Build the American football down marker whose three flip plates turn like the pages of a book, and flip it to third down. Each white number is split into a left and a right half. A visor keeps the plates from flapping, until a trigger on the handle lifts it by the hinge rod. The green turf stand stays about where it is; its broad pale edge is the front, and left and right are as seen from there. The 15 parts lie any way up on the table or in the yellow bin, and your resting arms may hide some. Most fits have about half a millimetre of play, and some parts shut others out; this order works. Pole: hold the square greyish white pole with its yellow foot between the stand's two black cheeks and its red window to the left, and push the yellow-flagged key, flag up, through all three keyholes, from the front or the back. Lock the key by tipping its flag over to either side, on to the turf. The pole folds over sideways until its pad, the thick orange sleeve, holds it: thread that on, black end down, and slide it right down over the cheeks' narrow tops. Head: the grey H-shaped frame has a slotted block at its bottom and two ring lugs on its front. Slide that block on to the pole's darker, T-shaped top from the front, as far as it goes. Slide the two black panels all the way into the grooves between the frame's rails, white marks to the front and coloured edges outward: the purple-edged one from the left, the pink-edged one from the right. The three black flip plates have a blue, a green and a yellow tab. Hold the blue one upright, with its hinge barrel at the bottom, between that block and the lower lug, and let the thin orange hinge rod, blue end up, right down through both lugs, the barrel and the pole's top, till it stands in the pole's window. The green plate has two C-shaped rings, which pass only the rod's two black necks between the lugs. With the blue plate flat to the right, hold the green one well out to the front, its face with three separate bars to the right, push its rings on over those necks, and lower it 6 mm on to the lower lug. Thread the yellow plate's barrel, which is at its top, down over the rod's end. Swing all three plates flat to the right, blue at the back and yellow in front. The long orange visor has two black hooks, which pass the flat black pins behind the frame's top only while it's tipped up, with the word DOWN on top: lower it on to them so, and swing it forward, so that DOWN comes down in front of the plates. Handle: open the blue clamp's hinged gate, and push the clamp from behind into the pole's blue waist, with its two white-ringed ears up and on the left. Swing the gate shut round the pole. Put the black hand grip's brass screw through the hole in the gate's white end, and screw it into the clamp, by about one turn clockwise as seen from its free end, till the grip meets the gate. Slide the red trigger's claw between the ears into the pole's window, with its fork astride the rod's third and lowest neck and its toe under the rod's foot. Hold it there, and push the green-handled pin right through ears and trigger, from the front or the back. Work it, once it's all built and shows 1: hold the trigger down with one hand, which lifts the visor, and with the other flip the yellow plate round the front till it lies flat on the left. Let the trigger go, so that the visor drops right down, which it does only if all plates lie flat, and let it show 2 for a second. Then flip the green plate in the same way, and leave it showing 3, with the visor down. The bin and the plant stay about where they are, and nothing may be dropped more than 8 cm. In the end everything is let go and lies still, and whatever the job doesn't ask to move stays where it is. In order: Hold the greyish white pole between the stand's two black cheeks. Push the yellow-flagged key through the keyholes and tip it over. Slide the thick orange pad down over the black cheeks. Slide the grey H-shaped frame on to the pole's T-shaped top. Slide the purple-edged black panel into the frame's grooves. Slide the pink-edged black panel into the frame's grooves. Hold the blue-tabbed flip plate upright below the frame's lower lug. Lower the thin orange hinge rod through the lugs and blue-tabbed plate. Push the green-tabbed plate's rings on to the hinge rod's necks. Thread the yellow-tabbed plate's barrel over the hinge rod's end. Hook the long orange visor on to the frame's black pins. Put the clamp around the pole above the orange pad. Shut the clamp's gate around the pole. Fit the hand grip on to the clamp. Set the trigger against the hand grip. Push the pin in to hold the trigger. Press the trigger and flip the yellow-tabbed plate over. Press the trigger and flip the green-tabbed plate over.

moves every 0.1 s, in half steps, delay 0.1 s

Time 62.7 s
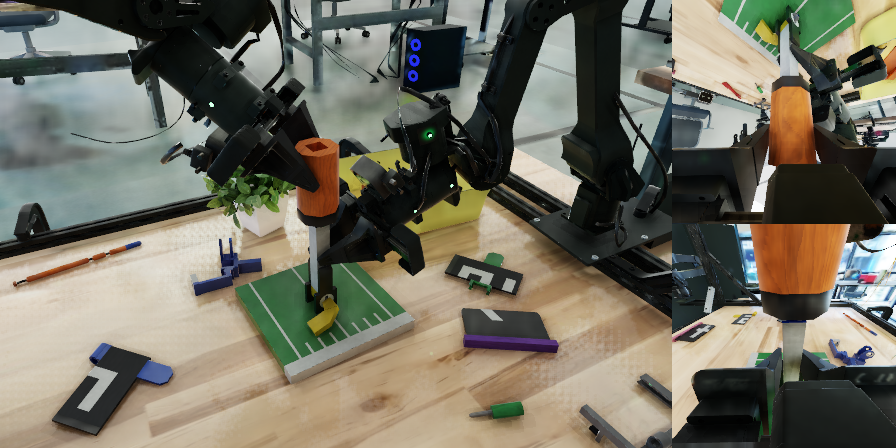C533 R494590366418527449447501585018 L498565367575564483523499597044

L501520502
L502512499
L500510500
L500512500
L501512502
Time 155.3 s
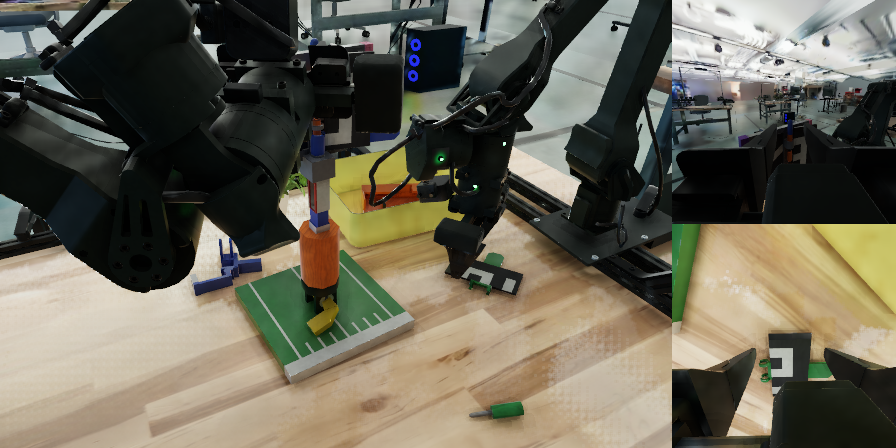C533 R547611388495600495549507587077 L495528359516484597599499483029

R500510500
R500510500
R500510500
R500508500
R501508502
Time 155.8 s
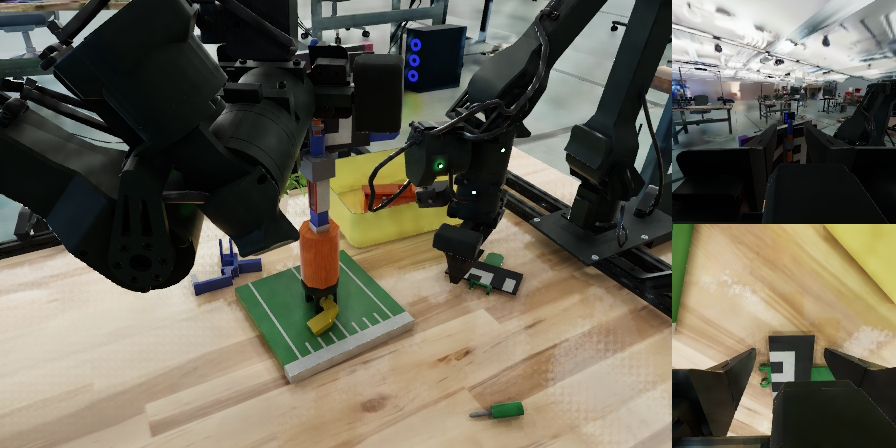C533 R547613388495600495549507587077 L495528359516484597599499483029

R500508500
R500500500
R500500500
R499500498
R500498500
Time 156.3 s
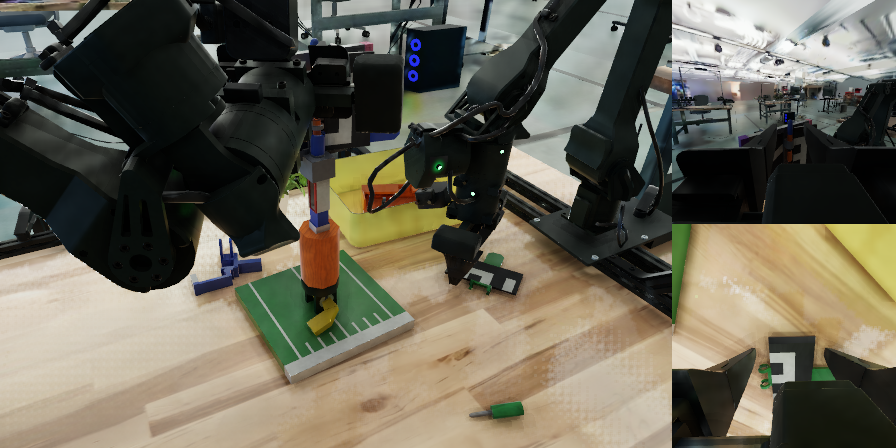C533 R547613388495600495549507587078 L495528359516484597599499483029

R500496500
hold
hold
hold
hold
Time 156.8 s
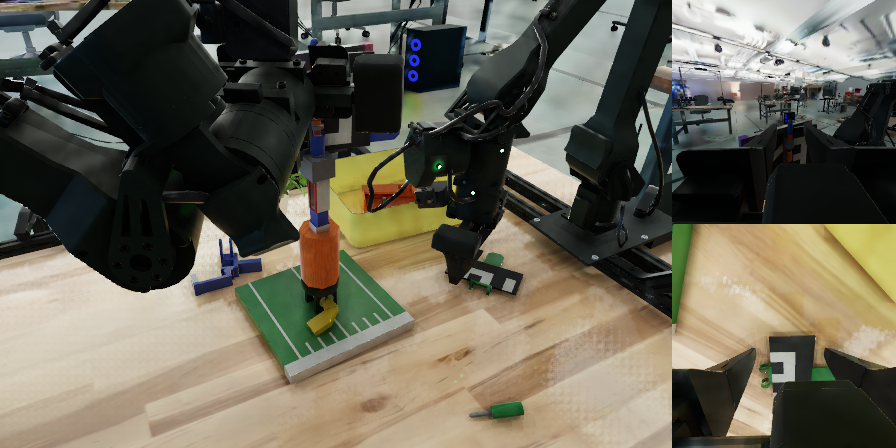C533 R547612388495600495549507587078 L495528359516484597599499483029

R500498500499500502460
R500498500501500502460
R502500499500500500460
R501500502500500500460
R501500502500500500460
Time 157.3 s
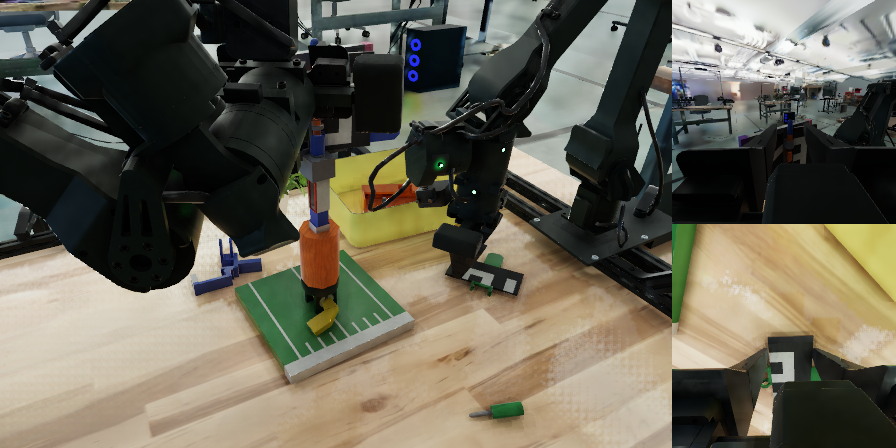C533 R547612388494600495549507587050 L495527359516484597599499483029

R502500499500500500460
hold
hold
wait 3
L521512492494508493500
L542524481490518488500
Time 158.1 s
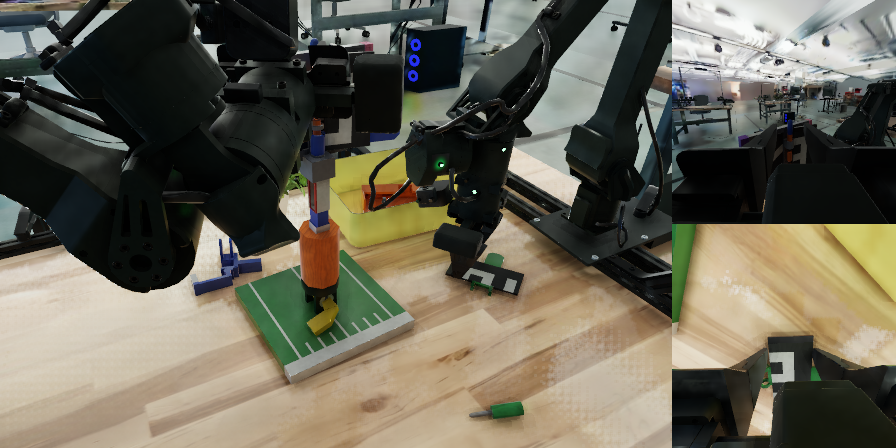C533 R547612388494600495549508587050 L495528359517485597599499483029

R498476501 L567550466482530480500
R500450500 L579566456474538474500
R479438492508510512490 L575584449464536475500
R456442484514520525490 L567590445458532477500
R431438464514532542490 L550598442452524479500
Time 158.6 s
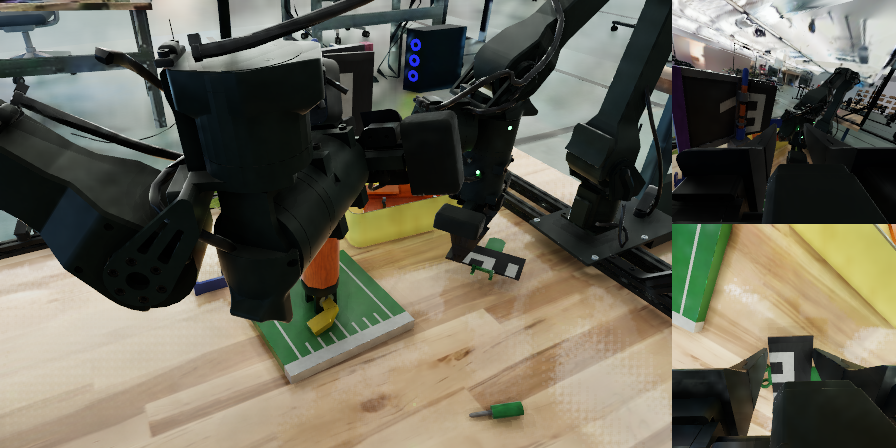C533 R543602386486599500554508584050 L512546348542505591588472461029

R418432449511540553490 L536604439446520480500
R420424434501542560490 L517606439444510485500
R429422429493542560490 L503606439443502490500
R442420423483540557490 L490584453454498493496
R449420419480538558490 L487562464467496495500
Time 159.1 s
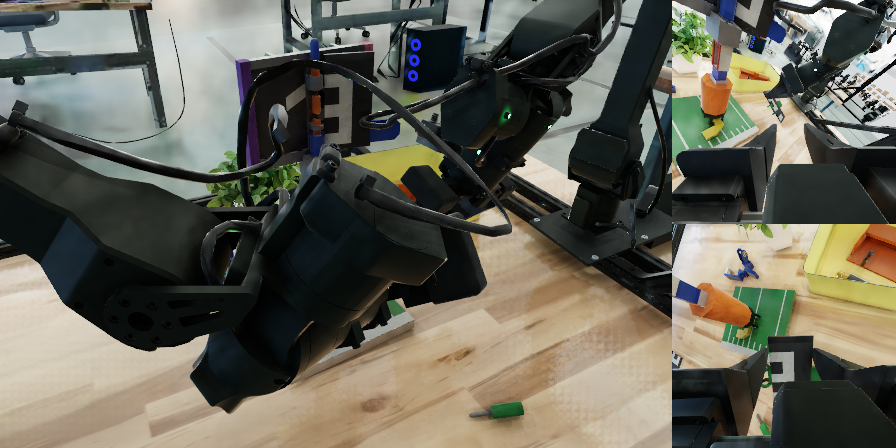C533 R525584370444582513569538562050 L515571333550539577580445476028

R455426419475538555490 L493528483485496498500
R462434421474536553490 L499508496
R470458442480528539490
R477476459490520528490
R486492481498510513490
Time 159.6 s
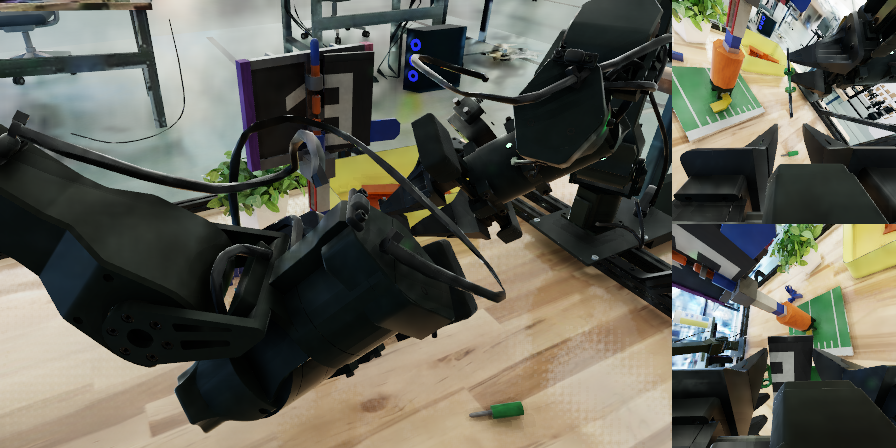C533 R516571355421558518561571536050 L514574331549543576580443481026

R496496493499502504490
hold
hold
hold
hold
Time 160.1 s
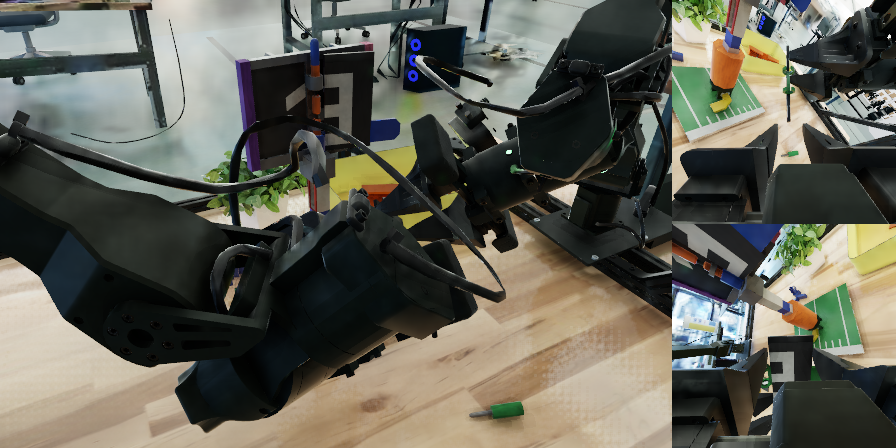C533 R515570353419556520559573534050 L514574331549543576580443481026

L508510514
L519518528501498498500
L523522535
L523520535
L518514526
L514510519
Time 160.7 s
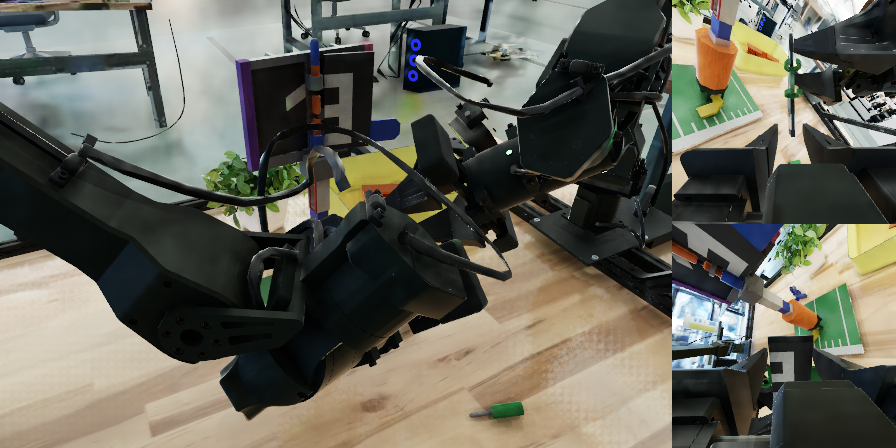C533 R515570353419556520559573534050 L518579339548543577580443482026

L506502507501498498474
L502500501501498498474
L500500500500500500486
hold
hold
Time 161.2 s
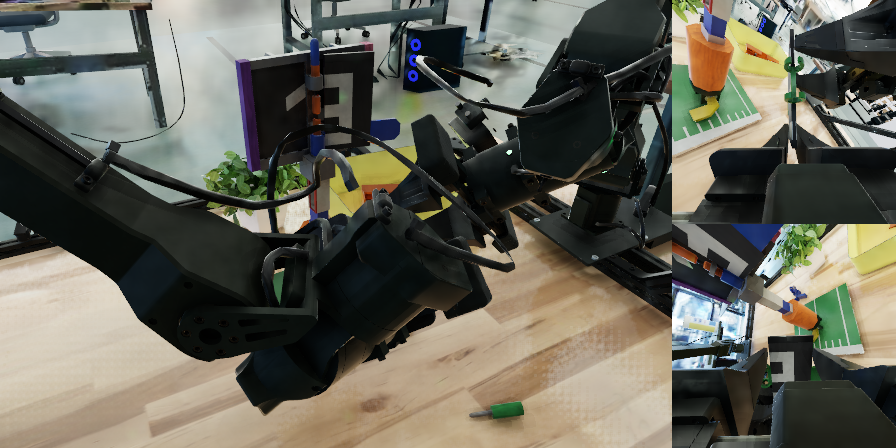C533 R515570353419556520559573534050 L519579340548542577580442482003

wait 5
R500502500500500500527
R500502500500500500527
R522488496500500500524
R541472492500500500506
R549466488
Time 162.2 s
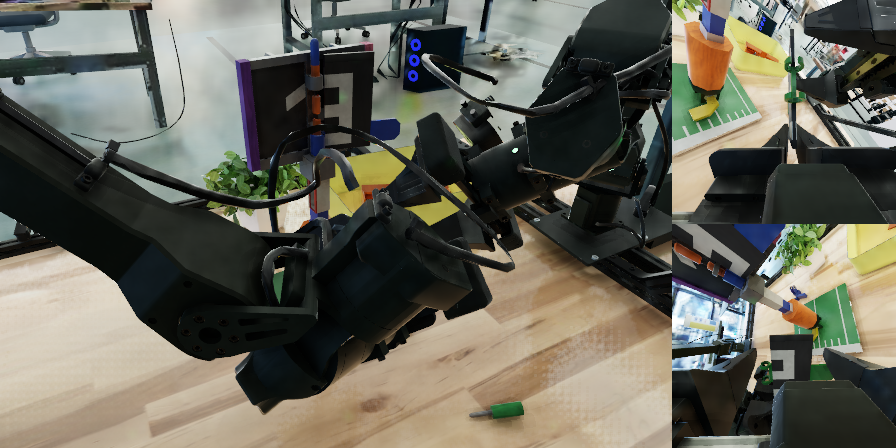C533 R519568352419556520559573535076 L519580340548542577580442482003

R545468491
R527480494 L486482494501514504497
R510494499 L471464488504528505497
L454452478509544508497
L445446470515554508497
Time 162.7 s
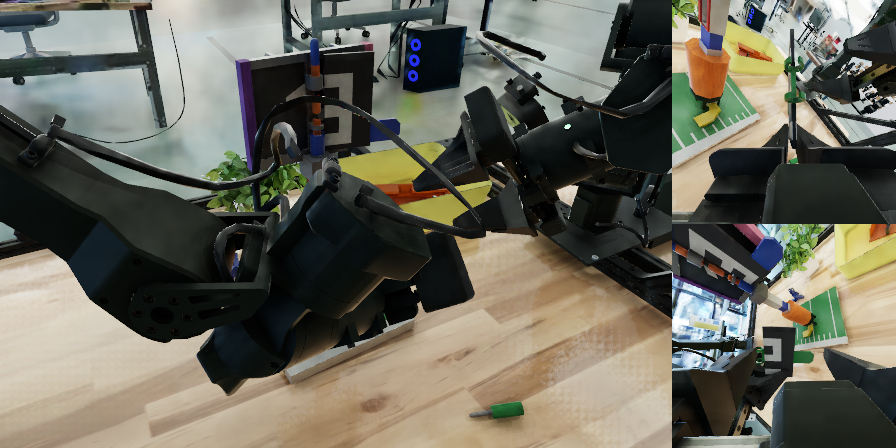C533 R525564351419555520559574534076 L514573337559542569577445467003

L443442469521560500497
L447436470524562491497
L470422484531560476497
L487408498532556468497
L488404503537548464497
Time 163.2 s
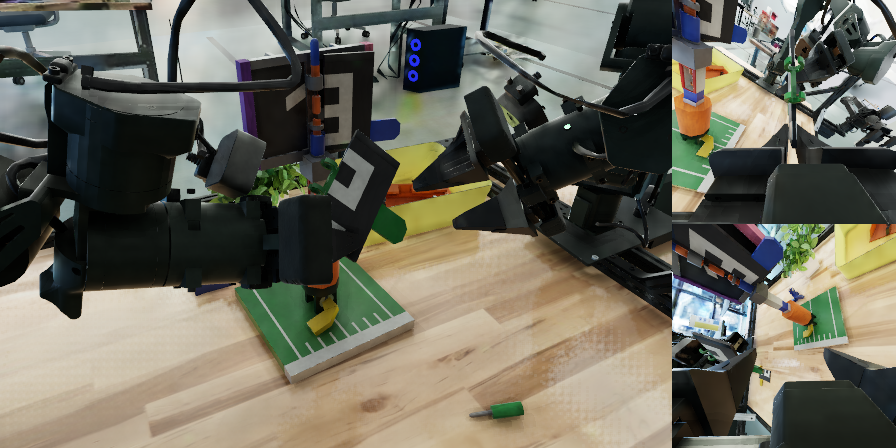C533 R525564351419555519559574534076 L505555333591521536541451424003

L481406499541544463497
L467414495546536466497
L457418490551532466497
R488500474488494503500 L461440488543524475497
R476500447476486509500 L467460489534516482497
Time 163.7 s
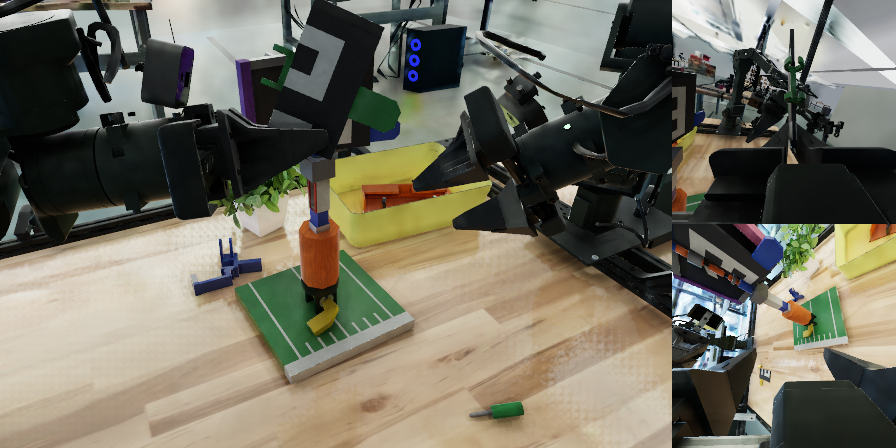C533 R525564350419555518558574533076 L499535332599487508505474404003

R461484416461474522493 L483482492516508491497
R451466398453466531493 L495496497505504496497
R453434405452462541490
R458414423452464550493
R472398456457468559491
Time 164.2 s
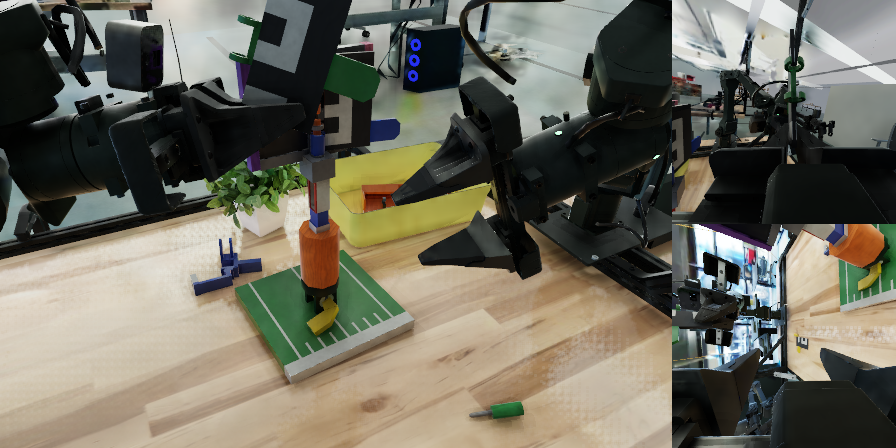C533 R513553327407528476526596512065 L496531331598480501497484401003

R482388480462472561494
R494396516469478563492
R501406539473484564494
R503442551484490551494
R503470553490492536500
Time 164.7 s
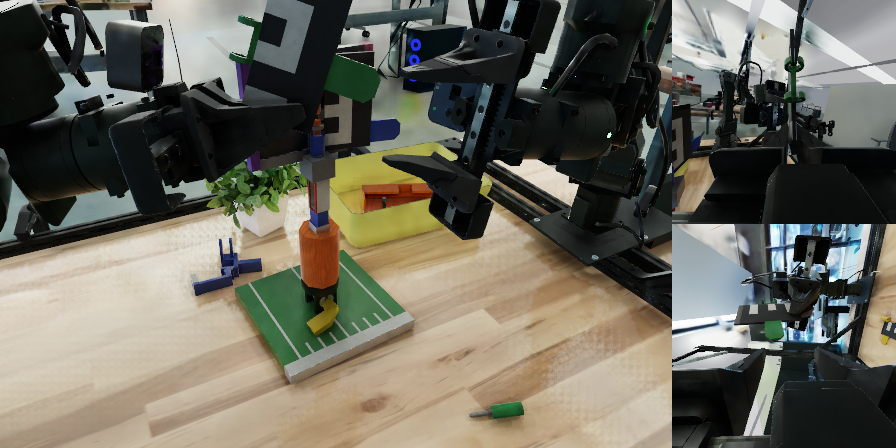C533 R511528332414470459474595486054 L496531331598480500497484401003

R501490531497496518500
R500496508498498507500
hold
hold
hold
